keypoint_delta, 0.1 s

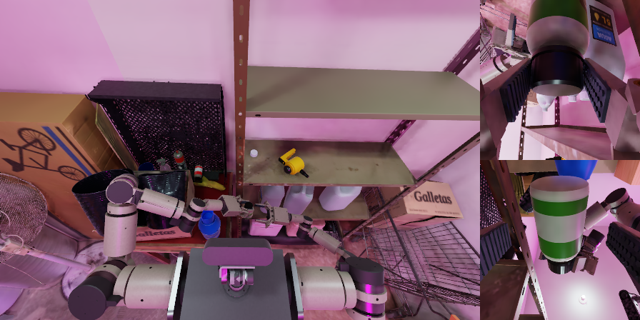R 106 942 408, -96 -27 1, -1 -1 -100, 76. L 70 870 407, 66 69 31, -42 0 91, 41. Camera 1147, 2 78 62, 100 -3 0

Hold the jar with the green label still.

R471491500499499499499499499 L500500500517500462483500537
